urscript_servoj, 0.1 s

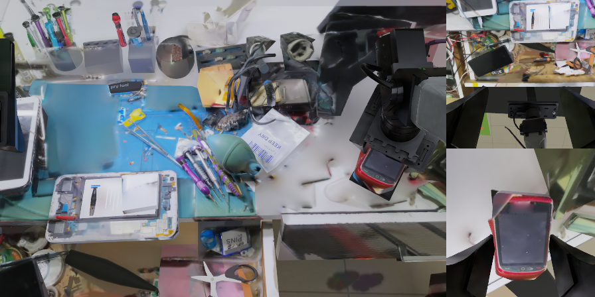R joints 1 109 76 -34 16 30, 407 -254 59, 36 -27 -89, -55 -84 3, 65. L joints 11 85 110 -88 4 9, 268 273 323, 47 1 -88, 0 -100 -1, 87. Camera -5 -1 721, 54 3 -84, 0 -100 -3
servoj([0.0176, 1.9087, 1.3182, -0.5978, 0.2777, 0.5284]) # right
rq_move(64) # right
servoj([0.1906, 1.4755, 1.9194, -1.5348, 0.0785, 0.1634]) # left
rq_move(0) # left

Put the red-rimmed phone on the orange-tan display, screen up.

servoj([0.0155, 1.9098, 1.3262, -0.5898, 0.2588, 0.5257]) # right
rq_move(113) # right
